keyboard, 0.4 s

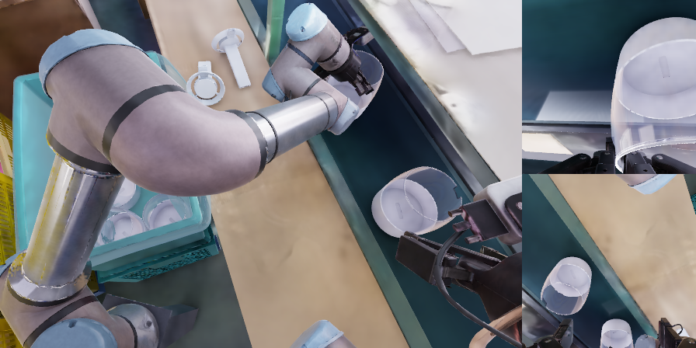R 242 325 54, 11 88 46, -98 2 20, 88. L 337 583 534, 74 67 7, -19 10 98, 8. Camera 740, 6 91 41, 100 -6 0

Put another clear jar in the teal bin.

L> a18 r9 s6 x8
